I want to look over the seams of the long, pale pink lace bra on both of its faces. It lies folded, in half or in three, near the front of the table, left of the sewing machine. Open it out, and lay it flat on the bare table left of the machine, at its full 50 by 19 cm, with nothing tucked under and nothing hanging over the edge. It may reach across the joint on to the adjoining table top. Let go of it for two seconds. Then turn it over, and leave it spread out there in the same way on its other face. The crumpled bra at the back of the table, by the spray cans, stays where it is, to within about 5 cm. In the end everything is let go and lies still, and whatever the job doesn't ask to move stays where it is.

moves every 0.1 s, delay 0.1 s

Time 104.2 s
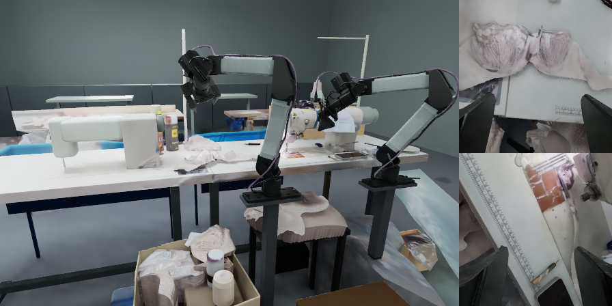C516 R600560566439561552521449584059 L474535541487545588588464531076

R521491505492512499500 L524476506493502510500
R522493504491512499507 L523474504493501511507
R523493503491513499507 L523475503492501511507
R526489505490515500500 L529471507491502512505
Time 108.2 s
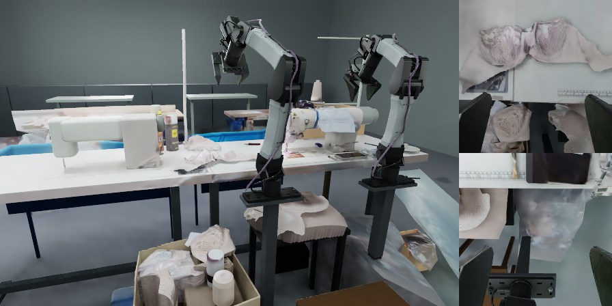C516 R649533579489588547596498527086 L497513547478557579596498527083

hold
hold
L496506513501500500500
L492512526
L489516534502500500500
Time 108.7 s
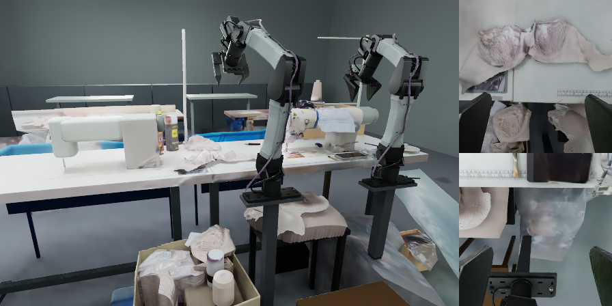C516 R649533578489588547596498527086 L498513548479557580597499526083

L483521540
L481522542503497500500
L482518540504496501500
L482517541504496501500
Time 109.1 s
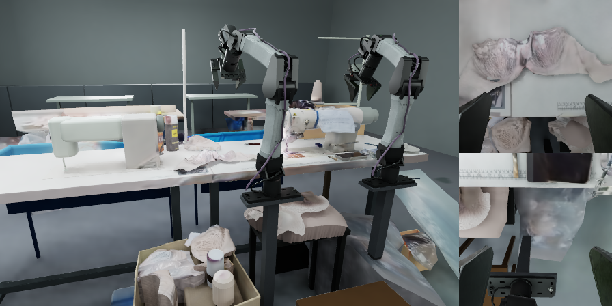C516 R649533578489588547596498527086 L495519560482557580597498523083

L481516542505496501500
L481516541505496501500
L481518541504496500500
L482519542504496500500
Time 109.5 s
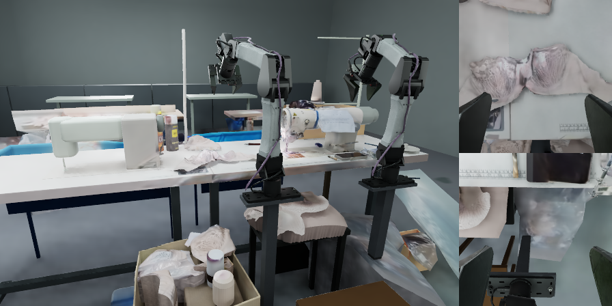C516 R649533578489588547596498528086 L492524572482555581597499523083

L483518540504496500500
L483516541505496501500
L482513541505496501500
L483510540506496501500
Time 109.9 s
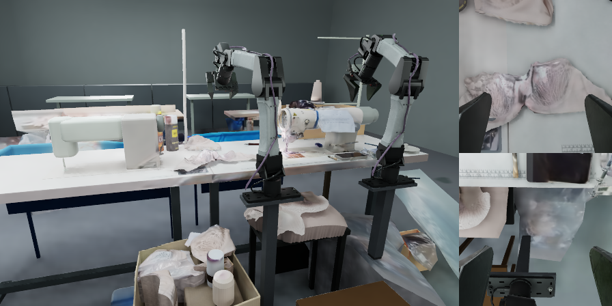C516 R649533578489588547596498528086 L488532583482556581597498523083

L482509542506496502500
L482506541507496502500
L483503540507496502500
L486500529506496501500
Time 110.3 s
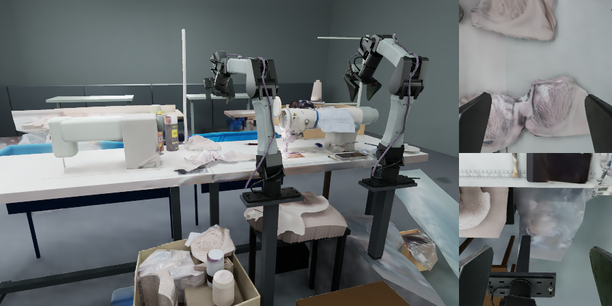C516 R649533578489588547596498528086 L485539595482555582597498523083

L488499524506496501500
L489499521505496501500
L489499522505497501500
L489501521505497501500
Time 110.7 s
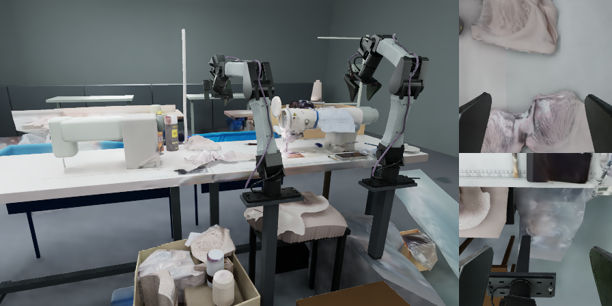C516 R649533578489588547596498528086 L483540602481553583597498524083

L490502517504497500500
L491501515504497500500
L492498515504497501500
L492499514504497501500
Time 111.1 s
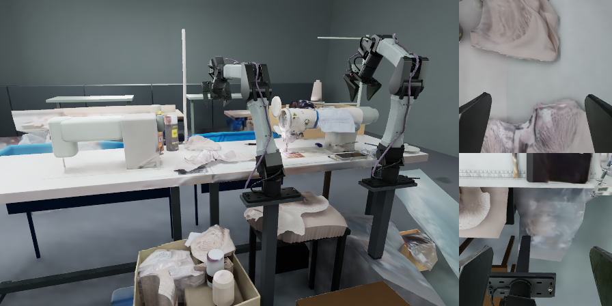C516 R649533578489588547596498528086 L481542605481552583597498523083

L492500514504497500500
L492500512503497500500
L493499510503497500500
L494498508503497500500
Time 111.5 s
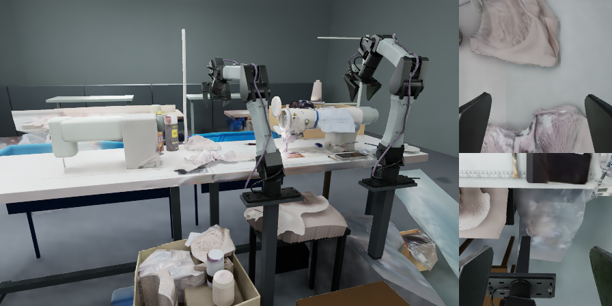C516 R649532579489588547596498528086 L481543608481552583597499523083

L495498506503497500500
L494498506503496500500
L494498505503496500500
L494498505503497500500
L495499505502497500500
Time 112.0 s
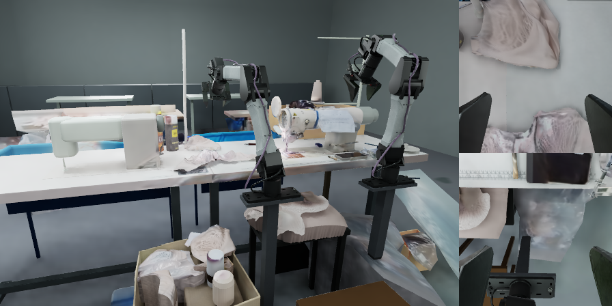C516 R649532579489588547596498528086 L480543609480551584597499524083

L496501503
L498501502
hold
L500498500
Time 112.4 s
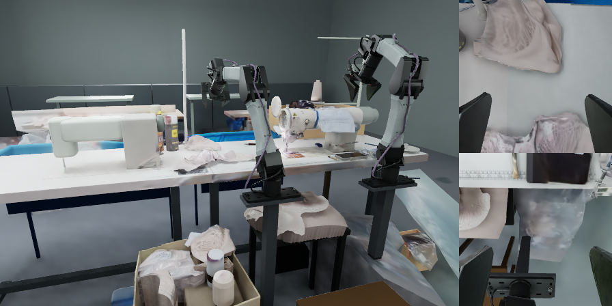C516 R649532579489588547596498528086 L479543610478550584596498527083

hold
hold
L501511509501501500490
L500522519501501500490
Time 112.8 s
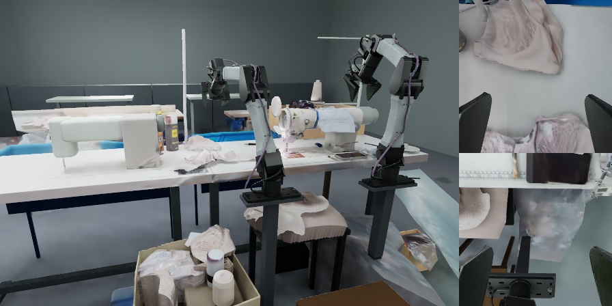C516 R649532579489587547596498528086 L479543610478549584596498527082

L500530524501501500493
L500541526500500500485
L499543526500500500486
L499538524500499500491
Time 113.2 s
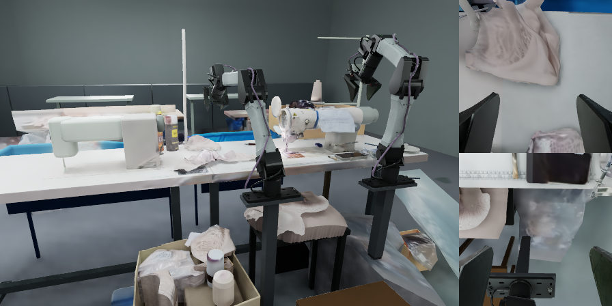C516 R649532579489587547596498528086 L479550618478547585597498525064

L498541524500499500486
L498542525500499500486
L498537524501499500491
L498535525502499500485
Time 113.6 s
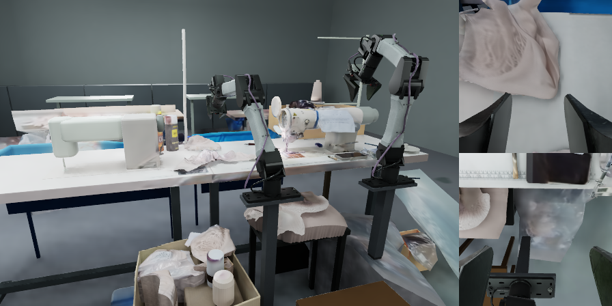C516 R649532579489587547596498528086 L479562626478548585597498526046

L497531527503499501486
L497524527504500501491
L497524528504500501486
L497525527503500501486
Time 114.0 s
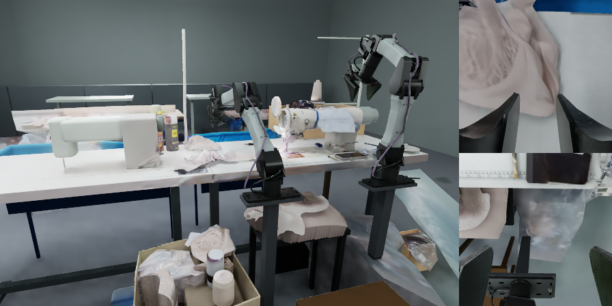C516 R649532579489587547596498528086 L479574634478547586597498526030

L498526525503499501491
L499520516
L499518513501499500488
L498512512501499501488
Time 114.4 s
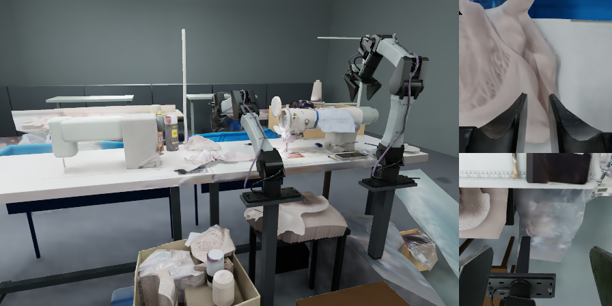C516 R649532579489587547596498528086 L479582641478545586597498526016

L497511513502500501494
L499514510
L499516508
L500515507
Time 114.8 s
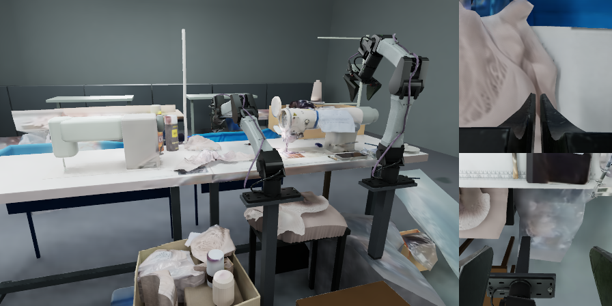C516 R649532579489587547596498528086 L478584644477543587597498526004

L500513506
L500513505
L500514504
L500515502
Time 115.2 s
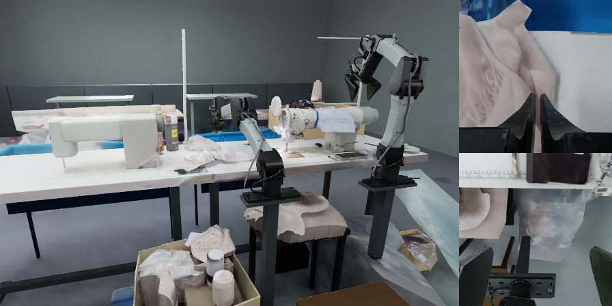C516 R649532579489587547596498528086 L478586647477542588597499525004

L501514500
L501512498
L501511498
L501510498
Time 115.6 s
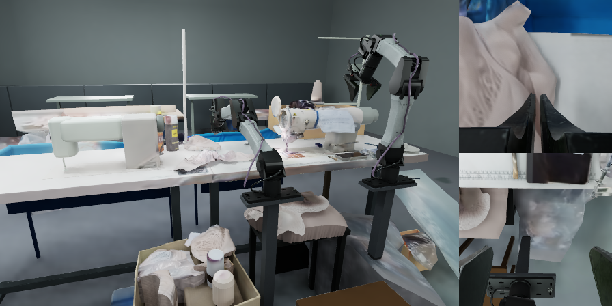C516 R649532579489587547596498528086 L478587648477541588597499525004

L500510497
L500510497
L501510497
L501509497
L501507498
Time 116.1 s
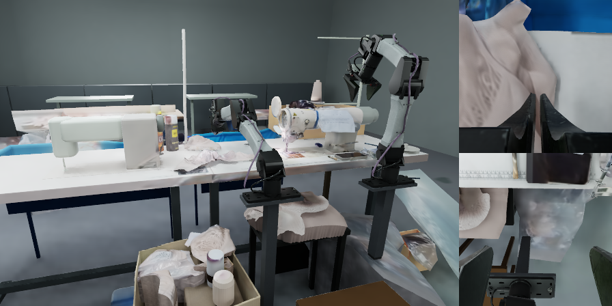C516 R649532579489587547596498528086 L478588648477542588597499526004

L500504498
L500502499
hold
hold
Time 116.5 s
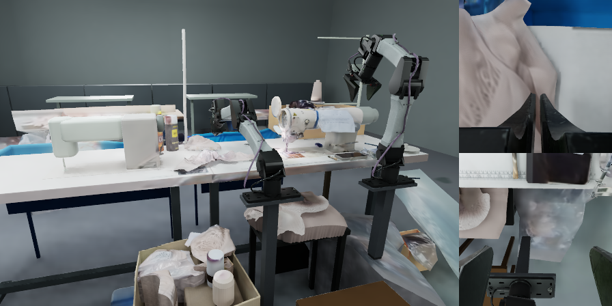C516 R649532579489587547596498528086 L478589647478544587597498526004

L500503500
L499506499
L499508499
L498511499
L498514499
L497514499
L497514500
L496513501
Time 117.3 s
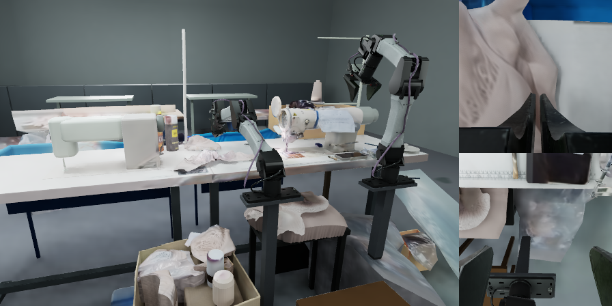C516 R649532579489587547596498528086 L479592647478545586597498526004

L496511501
L496511501
L496511501
L496510501
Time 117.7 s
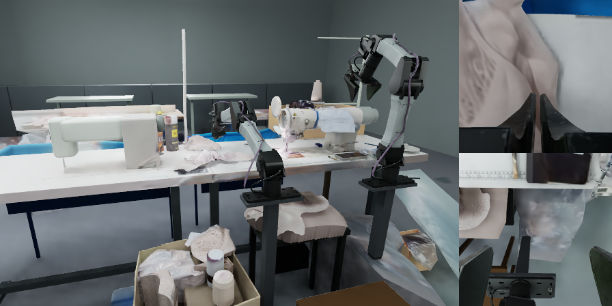C516 R649532579489587547596498528086 L479595647478546586597498526004

L496511501
L496511500
L496510500
L496511500
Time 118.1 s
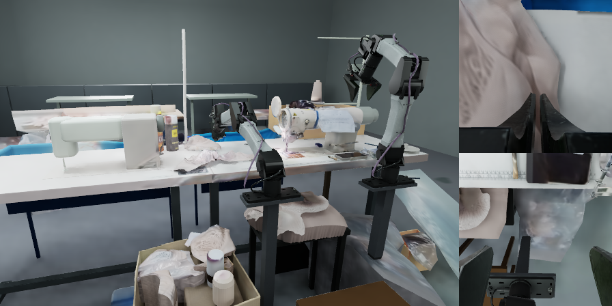C516 R649532579489587547596498528086 L479597647478546586597498526004

L496511501
L496512500
L496515499
L497518499
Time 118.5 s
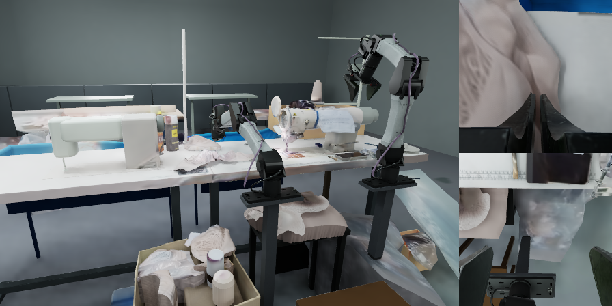C516 R649532579489587547596498528086 L478598647478544587597498526004

L497519498
L497522497
L498524496
L498525496
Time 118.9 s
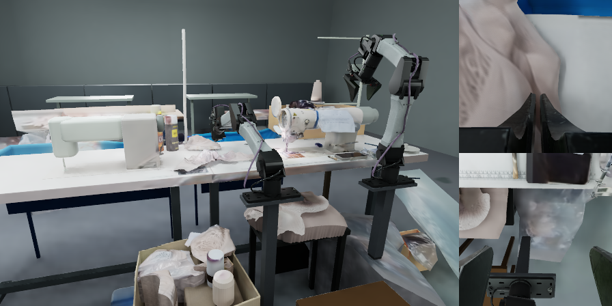C516 R649532579489587547596498528086 L478598648477542588597499526004

L498524495
L498522495
L498522494497500499500
L498522494497500499500
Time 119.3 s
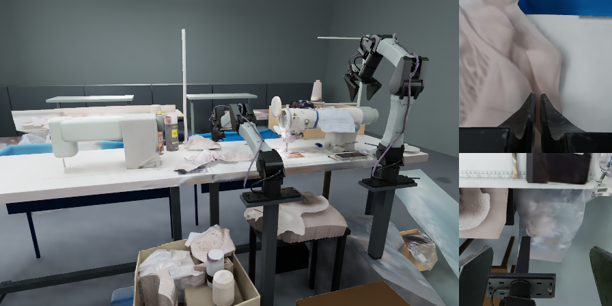C516 R649532579489587547596498528086 L478599648477541588597499526004

L498522494497500499500
L500500500500500500500
L500500500
hold
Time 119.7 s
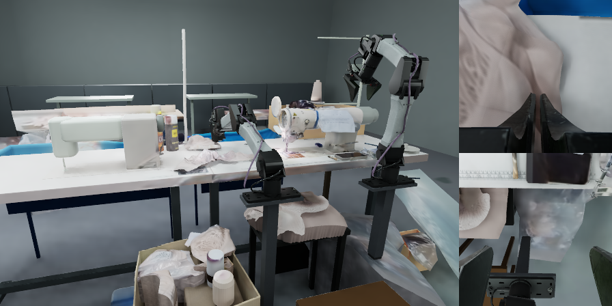C516 R649532579489587547596498528086 L478600649477540589597499526004

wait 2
L500502494
L502503489
L503503484
L505501479
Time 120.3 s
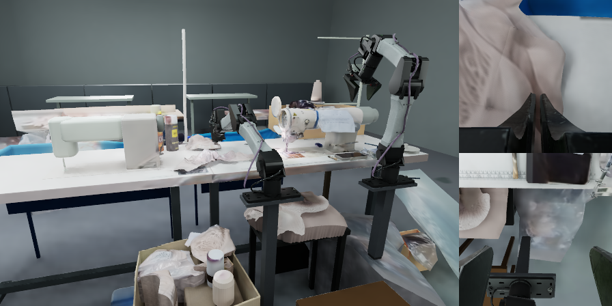C516 R649532579489587547596498528086 L478600648476537590597499526004

L505498477497500499500
L505497476497500499500
L504494478
L502491480
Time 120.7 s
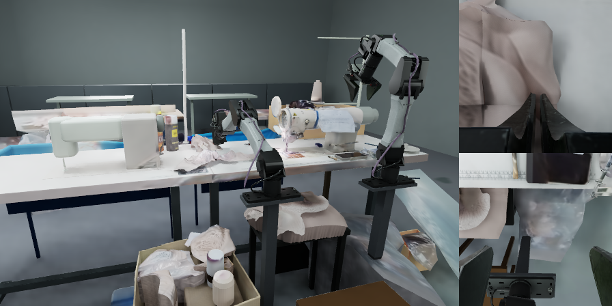C516 R649532579489587547596498528086 L480603643476539589597499526004

L500489483
L499487487
L499486487
L499486486
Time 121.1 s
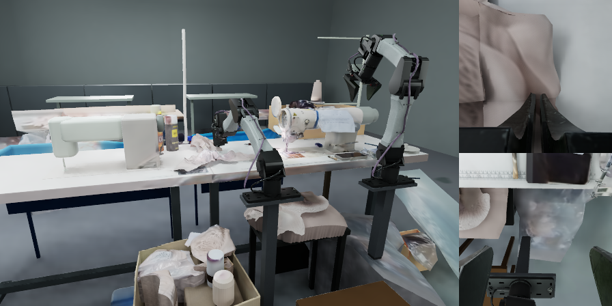C516 R649532579489587547596498528086 L481604640476539589597499526004

L499486484
L499486485
L498486488
L497485490
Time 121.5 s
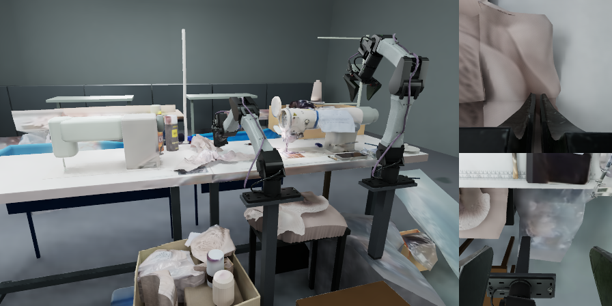C516 R649532579489587547596498528086 L481604637476539589597499526004

L497485492
L497485492
L497485492
L497485492
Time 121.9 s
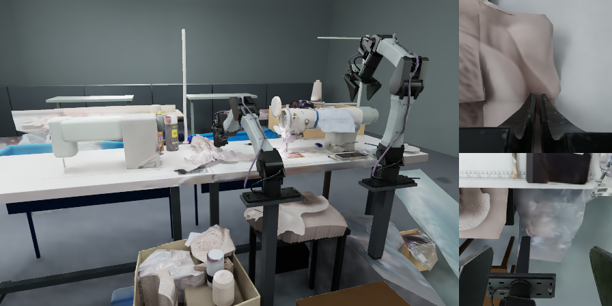C516 R649532579489587547596498528086 L481604637476539589596499526004

L497486494
L498487497
L499487501
L500487503
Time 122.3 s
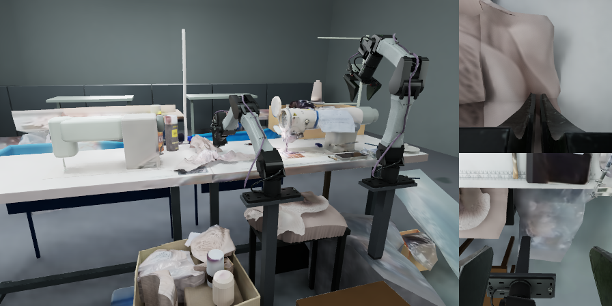C516 R649532579489587547596498528086 L481604634477542587596498527004

L501488504503501501500
L501488505503501502500
L501489505503501502500
L500489505503501502500
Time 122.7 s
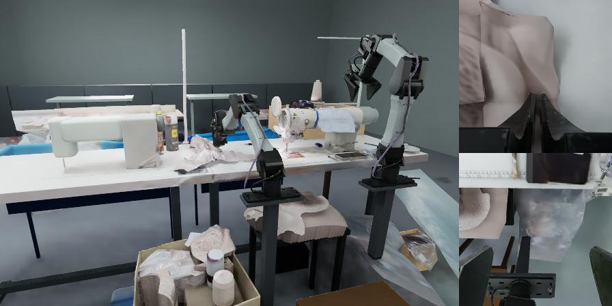C516 R649532579489587547596498528086 L481603634477543587596498527004

L500490505503501501500
L500490504503501501500
L500491504503500501500
L500492504503500501500
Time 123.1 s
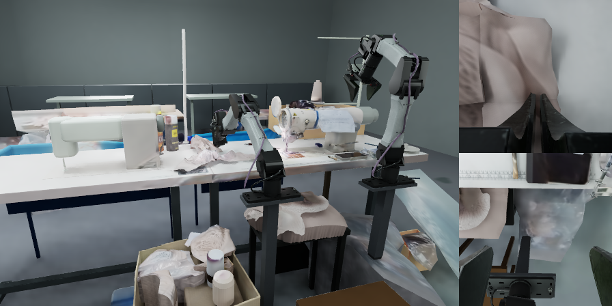C516 R649532579489587547596498528086 L481603634477543587597498526004

L500493504
L500493504
L500494504
L500494503
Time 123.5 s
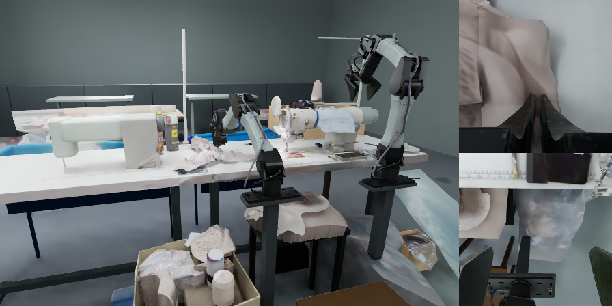C516 R649532579489587547596498528086 L481602634477542588597498526004

L500495503
L500496502
L499497501
L499498501
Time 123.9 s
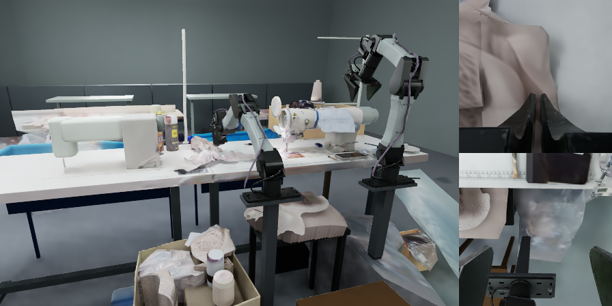C516 R649532579489587547596498528086 L481601634477541588597498526004

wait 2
L500477498
L500456496
L500438488499500500513
L500432482498500499513
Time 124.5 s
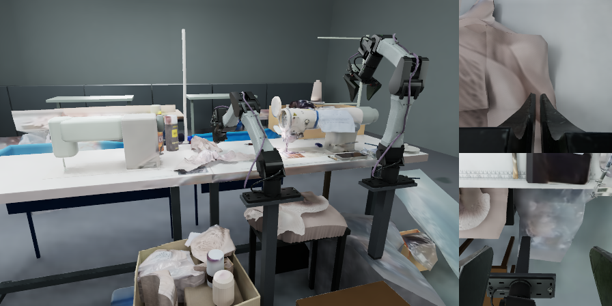C516 R649532579489587547596498528086 L481594634477539589597499526006

L500438473495500499523
L498452465492500497515
L497464459489500496523
L497471457487500496514
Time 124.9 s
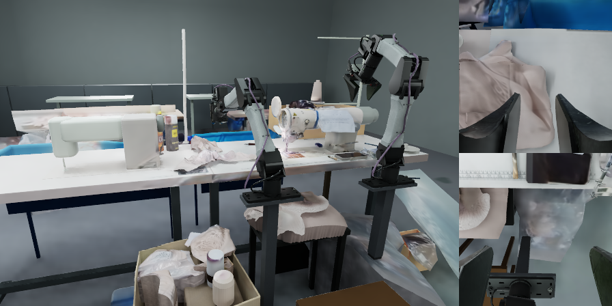C516 R649532579489587547596498528086 L481566628475534591596499527033

L499472457487501496523
L500469458487502496515
L501465458488502495523
L501463458488501495514
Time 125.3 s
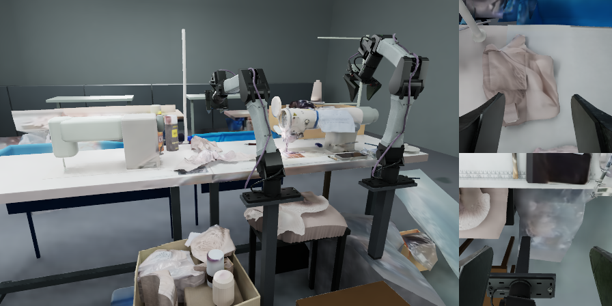C516 R649532579489587547596498528086 L479549617475539589596499527061

L502465456488501495523
L503468456487502495515
L503489467487502495509
L504509478488502495500
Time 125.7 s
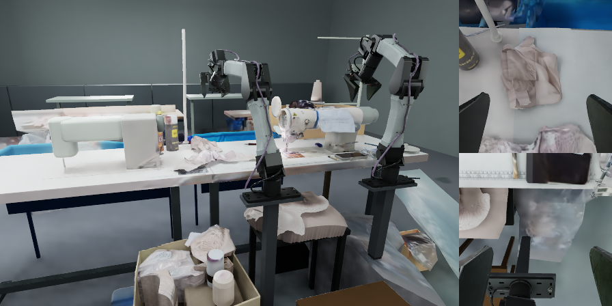C516 R649532579489587547596498528086 L478528607474540588596500528086

L505527488488502494500
L504531493489502494500
L502527496491501495500
L501525497492501496500
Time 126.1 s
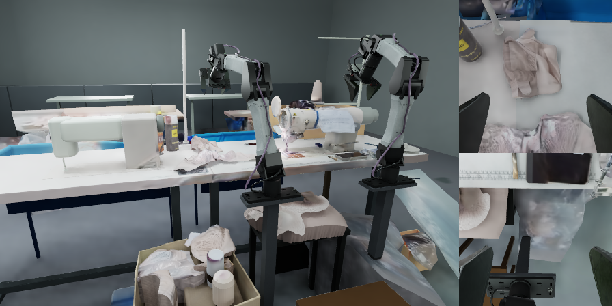C516 R649532579489587547596498528086 L479527603476544587596500527086

L500521498494501497500
L499518500495501497500
L498515501496500498500
L498514502497500498500
